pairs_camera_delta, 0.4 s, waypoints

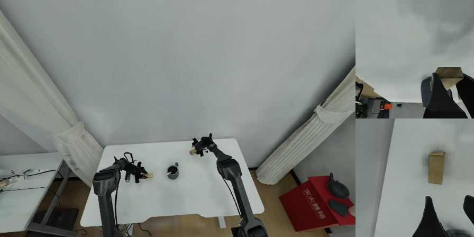R 137 247 1157, -25 43 87, 39 86 -32, 47. L -235 412 1049, 54 57 62, -7 -70 71, 28. Camera 1117, -1 -69 -73

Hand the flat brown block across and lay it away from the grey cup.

R: position x=+15 y=-5 z=+32 rotation rx=+3.9 ry=+1.1 rz=-2.4 grip=-1 | L: position x=-6 y=+3 z=+15 rotation rx=+1.3 ry=+0.4 rz=-0.1 grip=-16
